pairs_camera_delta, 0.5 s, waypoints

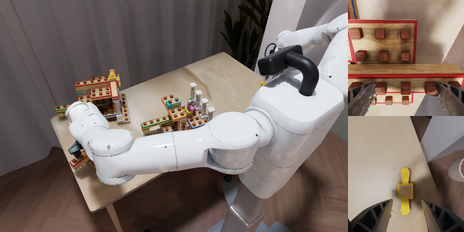R 540 -213 1442, -6 50 86, 97 -17 16, 39. L -362 144 1067, -22 57 79, -64 53 -55, 78. Camera 957, 0 -70 -71

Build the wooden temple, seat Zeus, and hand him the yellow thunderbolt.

R: position x=+0 y=+0 z=+0 rotation rx=+0.0 ry=-0.1 rz=+0.0 grip=+1 | L: position x=+0 y=+9 z=+10 rotation rx=+0.0 ry=+0.0 rz=+0.1 grip=-41
